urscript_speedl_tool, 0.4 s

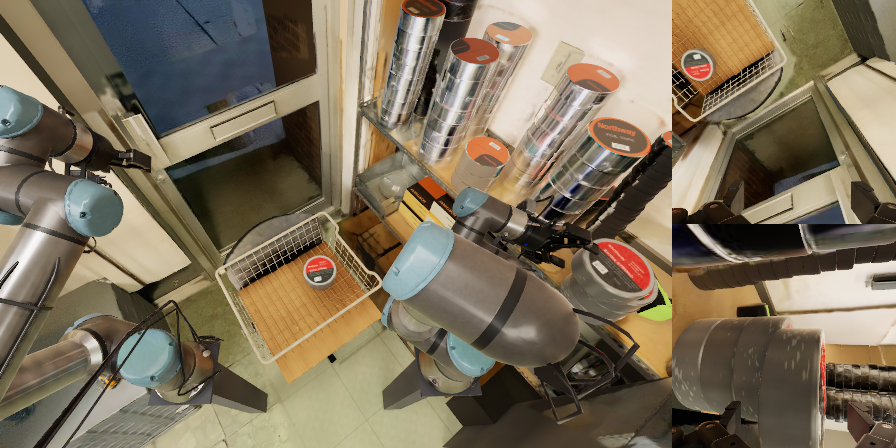R 585 706 357, 90 27 -35, 25 -96 -9, 87. L -479 584 526, -3 89 45, -100 -2 -3, 88. Camera 889, 0 84 54, 100 0 0

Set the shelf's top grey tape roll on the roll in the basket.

speedl(in_tool([0.001, 0.013, 0.043, -0.07, 0.00, -0.01]), a=5) # right
rq_move(0) # right
speedl(in_tool([0.000, 0.000, 0.000, 0.00, 0.00, 0.00]), a=5) # left
rq_move(0) # left
